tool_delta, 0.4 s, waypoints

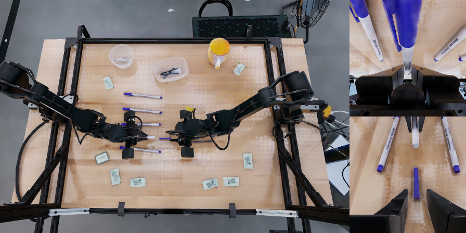R -15 944 221, -76 65 -2, -2 0 100, 20. L -125 933 217, 76 65 2, -2 -1 100, 8. Camera 972, -1 95 31, 100 1 0

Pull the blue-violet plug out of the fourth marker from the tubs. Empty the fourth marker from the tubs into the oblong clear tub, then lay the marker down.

R503500499501503500501 L497499500500497499492
